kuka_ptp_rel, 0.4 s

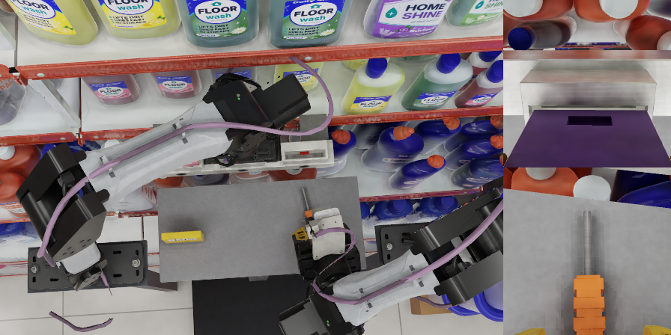R joints 114 97 40 -50 46 112, 35 -97 39, 74 11 -66, 17 -99 2, 40. L joints -61 102 81 -68 -4 -61, 169 25 123, 8 0 -100, 0 -100 0, 68. Camera -84 22 1116, 22 -1 -98, -6 -100 0

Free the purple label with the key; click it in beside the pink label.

R: PTP_REL {A1 0.61, A2 -1.53, A3 1.86, A4 -3.85, A5 -0.17, A6 0.80}
R: GRIP(40.3)
L: PTP_REL {A1 0.06, A2 -0.05, A3 -0.32, A4 0.33, A5 0.00, A6 0.06}
L: GRIP(55.2)
